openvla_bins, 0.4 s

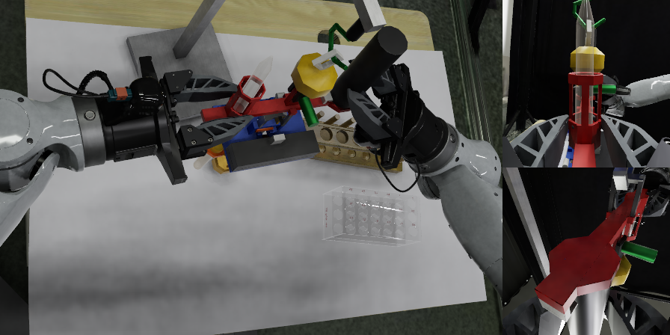R 130 -107 735, -68 -44 -59, -20 88 -43, 36. L -16 -70 709, 91 -18 37, 30 91 -28, 29. Camera 924, 37 -24 -90

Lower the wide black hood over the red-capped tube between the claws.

128 128 129 128 128 128 175 128 128 128 128 128 128 0
